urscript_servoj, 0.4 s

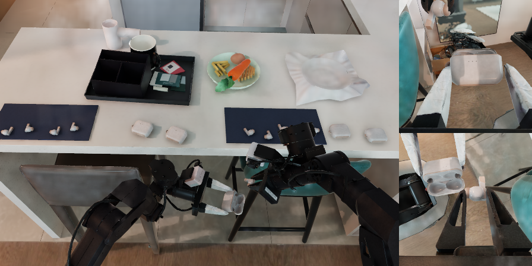R joints 19 120 -96 41 28 -42, 382 -117 67, 22 56 -80, 93 -36 0, 23. L joints -29 154 -73 -83 -72 -7, 357 -53 8, -21 -98 -2, -98 21 0, 59. Camera 5 15 751, 61 2 -79, 6 -100 2
servoj([0.3309, 2.0931, -1.6740, 0.7204, 0.4880, -0.7381]) # right
rq_move(196) # right
servoj([-0.5122, 2.6800, -1.2801, -1.4480, -1.2601, -0.1173]) # left
rq_move(105) # left

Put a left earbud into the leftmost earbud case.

servoj([0.3452, 2.1010, -1.7123, 0.8465, 0.4908, -0.8747]) # right
rq_move(255) # right
rq_move(206) # left
